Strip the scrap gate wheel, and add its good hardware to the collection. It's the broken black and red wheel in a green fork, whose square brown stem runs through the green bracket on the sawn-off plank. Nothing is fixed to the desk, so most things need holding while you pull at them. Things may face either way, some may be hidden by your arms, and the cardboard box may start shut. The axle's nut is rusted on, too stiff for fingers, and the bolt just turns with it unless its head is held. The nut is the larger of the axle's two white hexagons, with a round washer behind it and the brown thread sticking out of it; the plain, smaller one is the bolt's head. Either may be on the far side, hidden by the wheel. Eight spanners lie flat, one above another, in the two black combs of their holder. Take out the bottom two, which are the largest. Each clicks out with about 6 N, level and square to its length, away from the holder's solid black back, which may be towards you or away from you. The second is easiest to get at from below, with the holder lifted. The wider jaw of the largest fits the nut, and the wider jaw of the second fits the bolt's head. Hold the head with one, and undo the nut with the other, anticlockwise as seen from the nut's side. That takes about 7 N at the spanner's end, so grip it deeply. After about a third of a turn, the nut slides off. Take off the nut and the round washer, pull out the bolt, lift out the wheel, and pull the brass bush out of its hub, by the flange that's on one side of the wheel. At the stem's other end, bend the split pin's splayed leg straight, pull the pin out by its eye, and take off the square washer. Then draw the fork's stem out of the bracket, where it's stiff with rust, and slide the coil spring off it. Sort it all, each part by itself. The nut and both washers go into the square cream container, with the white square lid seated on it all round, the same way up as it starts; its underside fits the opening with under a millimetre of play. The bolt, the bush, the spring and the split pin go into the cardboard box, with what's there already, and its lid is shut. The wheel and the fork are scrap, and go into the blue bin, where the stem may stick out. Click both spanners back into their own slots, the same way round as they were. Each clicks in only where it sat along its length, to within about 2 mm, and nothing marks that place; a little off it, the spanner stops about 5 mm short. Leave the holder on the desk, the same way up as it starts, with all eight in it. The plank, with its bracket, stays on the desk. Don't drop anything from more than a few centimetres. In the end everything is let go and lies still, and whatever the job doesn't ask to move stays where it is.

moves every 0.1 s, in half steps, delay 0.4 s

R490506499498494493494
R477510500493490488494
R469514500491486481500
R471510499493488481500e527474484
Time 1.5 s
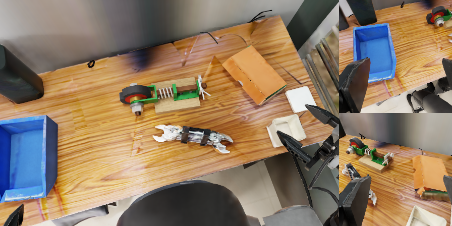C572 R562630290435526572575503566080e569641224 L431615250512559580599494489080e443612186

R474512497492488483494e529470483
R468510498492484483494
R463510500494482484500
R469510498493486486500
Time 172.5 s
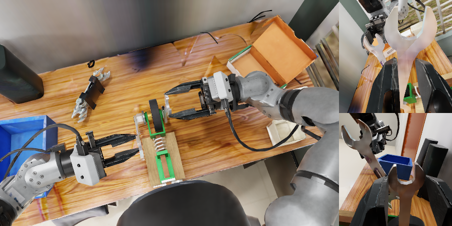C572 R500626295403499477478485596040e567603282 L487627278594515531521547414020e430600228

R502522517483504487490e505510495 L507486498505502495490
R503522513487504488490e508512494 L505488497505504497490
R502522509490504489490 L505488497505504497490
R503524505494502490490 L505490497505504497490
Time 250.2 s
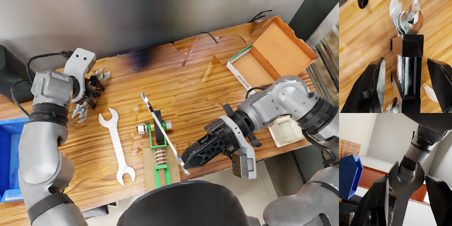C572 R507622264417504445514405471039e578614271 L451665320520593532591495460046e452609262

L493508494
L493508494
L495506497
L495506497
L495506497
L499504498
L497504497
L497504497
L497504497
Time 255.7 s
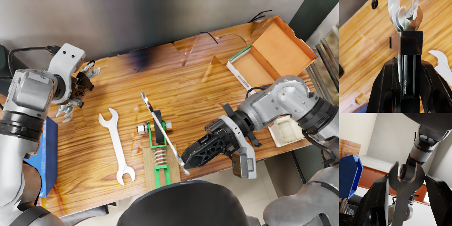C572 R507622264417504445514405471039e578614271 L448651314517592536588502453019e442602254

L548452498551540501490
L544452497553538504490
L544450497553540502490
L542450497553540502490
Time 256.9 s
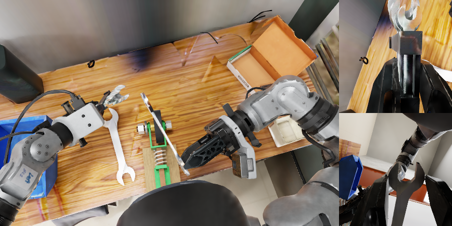C572 R507622264417504445514405471039e578614271 L462645302545559567546548426019e430605226

L533462478547538502490
L533464476548536500490
L534466474546538500490
L534464472546538500490
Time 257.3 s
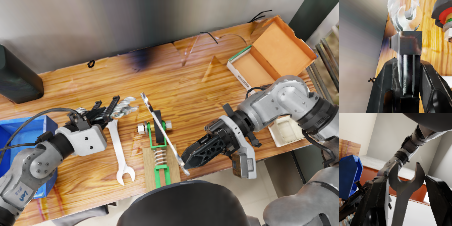C572 R507622264417504445514405471039e578614271 L467643297557546568529566431019e429606223

L532462473546536500490
L531464471546536500490
L529466470544536499490
L529466470544536499490
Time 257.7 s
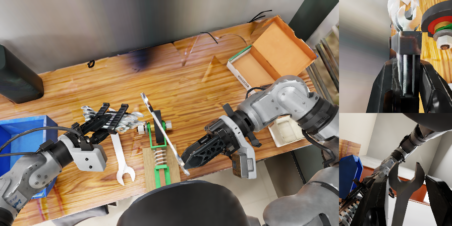C572 R507622264417504445514405471039e578614271 L472641292569533564514581443019e429608223

L527468470542536499490
L527468470542536499490
L525470469542534499490
L525470469542534499490
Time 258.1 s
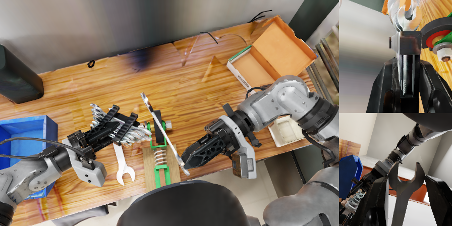C572 R507622264417504445514405471039e578614271 L476638287581522554501592462019e430611225

L524470471542534499490
L524470471540534498490
L522470471540534498490
L527472476535530499490
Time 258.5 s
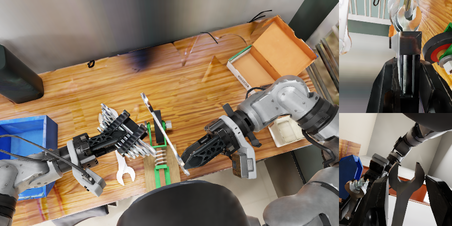C572 R507622264417504445514405471039e578614271 L480637282590514540492598484019e430614228

L534472482530526498490
L539474494520516495490
L541474503512508493490
L537476508506504491490
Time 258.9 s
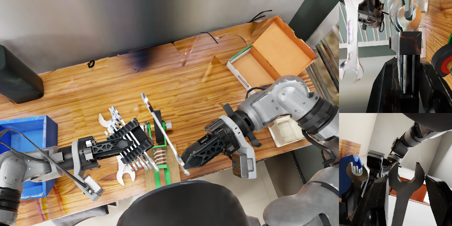C572 R507622264417504445514405471039e578614271 L484635276596510525488599506019e431617230

L525474507505502489490
L522476504503502490490
L522478504503502490490
L524476502503502490490
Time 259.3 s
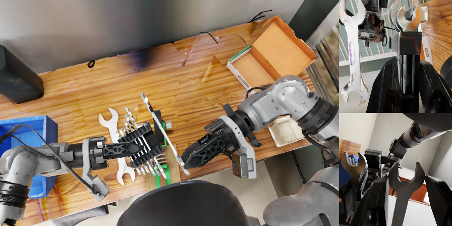C572 R507622264417504445514405471039e578614271 L489635275598511517486598516019e432618232

L522474504503502488490
L520474503503502490490
L520474503503502490490
L522476502503504490490
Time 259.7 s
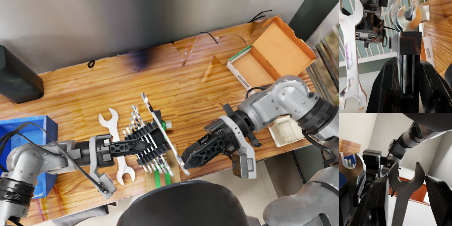C572 R507622264417504445514405471039e578614271 L492635276598511517486598516019e433619233

L518476501503504488490
L513476499503504488490
L506476500503502490490
L506476500503502490490
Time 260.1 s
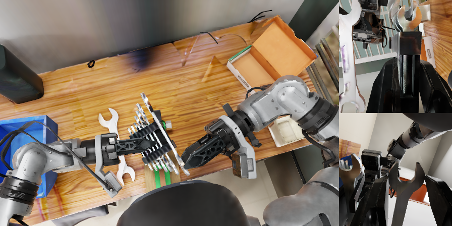C572 R507622264417504445514405471039e578614271 L495635277598511517486598516019e433620234

L506476500503502490490
L506474500503502490490
L506474500503502490490
L506474500503502490490
L506476500505502491490
L506476500505502491490
L505476497505502491490
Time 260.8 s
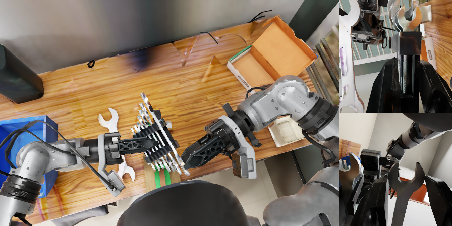C572 R507622264417504445514405471039e578614271 L496635277598511517487598516019e434620234

L505476497503502490490
L505476497503502490490
L504478499503502490490
L504478499503502490490
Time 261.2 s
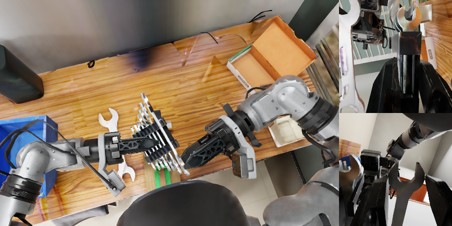C572 R507622264417504445514405471039e578614271 L496635277598510517487598517019e434620234

L504478499503502490490
L504478499503502490490
L504478499503502490490
L504480499502502492490
L502484499502502494490
L502490499
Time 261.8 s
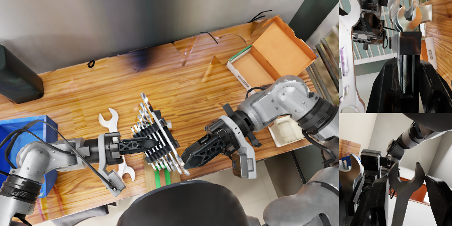C572 R507622264417504445514405471039e578614271 L496635277598510517487598517019e434620234

L502492499
L502492501
L502492501
L502494501
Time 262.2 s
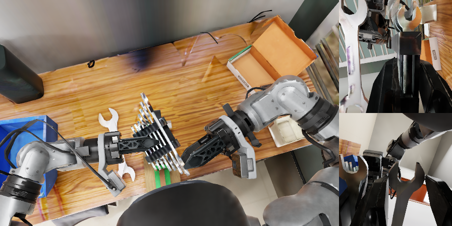C572 R507622264417504445514405471039e578615271 L496633277598507517490598517019e434620235

L502494501
L502494501
R499508502 L502494501
R499512504 L502494501
R501516504499502498490 L502494501
R503518505 L502494501
R503518503 L502494501
R501518504 L500496500
R501514504
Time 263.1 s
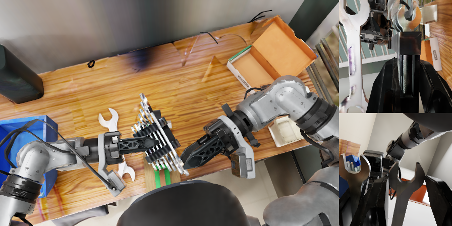C572 R507623264417504444515405471039e577615271 L496633277598507516490598517019e434620235

R501514504
R501516502499500496490
R501516502e502496501
R504516501
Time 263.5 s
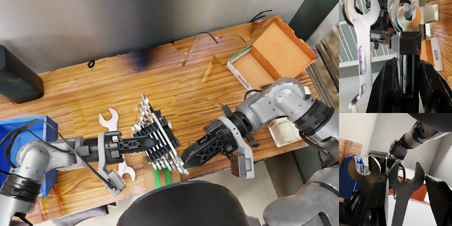C572 R507625264417504445514405472039e577616271 L496632277598507516491598518019e434620235

R501512502
R501512502
R501514502
R501514504
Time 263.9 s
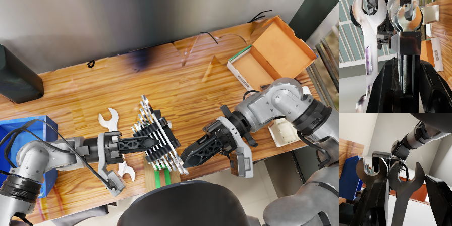C572 R507627265417505445513405472039e577617271 L496632277599506516491598518019e434620235

R501516504499502498490
R501512502
R502510501
R500506500
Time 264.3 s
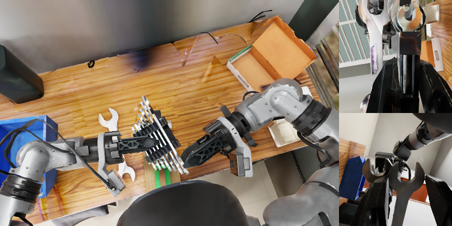C572 R507628265417505445513405472039e577617271 L496632277599506516491598518019e434620235

R500504500
R500504500
hold
hold
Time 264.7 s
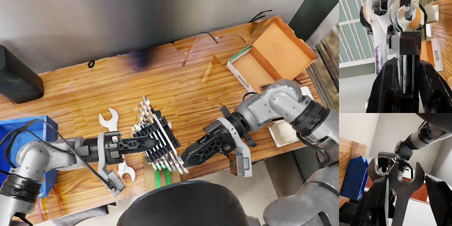C572 R507629265417505445512405472039e577617271 L496632277599506516491598518019e434620235

R500504500
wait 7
R499502502 L501496498
R499506502 L502494499
R499508502 L503492497
R499506502 L501488496
R499508502 L501488496
R501508502 L501488498
R502504501 L501492498
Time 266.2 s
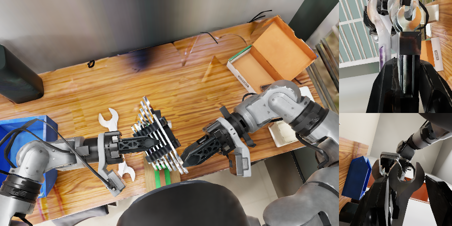C572 R507631266416506445511405472039e576618271 L497632277598506516491598518019e434620235

L501496498
hold
hold
hold
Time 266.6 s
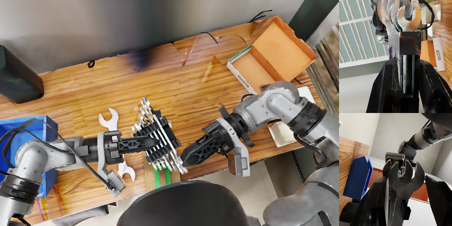C572 R507632266416506445511405472039e576619271 L497630277598506516491598518019e433619234

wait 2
R499506502 L501494498
R499510502 L501488496
R499512502 L501488498
R499514504499502496490 L501486498
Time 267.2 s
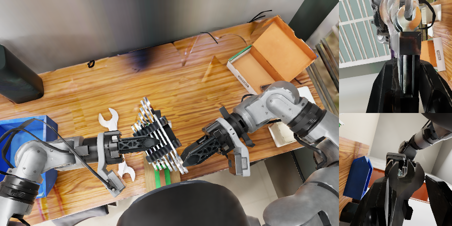C572 R507632266416506445512405472039e576619271 L497630277598506516491598518019e433619234

R499518504 L502484499
R499520504 L503480497
R499520504 L503478497
R499520504 L505476497502500492490
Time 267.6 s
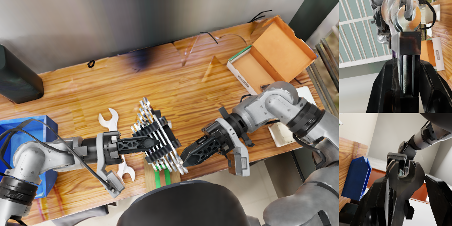C572 R507632266417504445513405473039e576619271 L497630276598508517489598518019e433618234

R499520504500502494490 L504480499502502492490
R501518504500502494490 L504480499502502492490
R501516502502502492490 L504486499502502492490
R501512502502502492490 L506488500502502492490
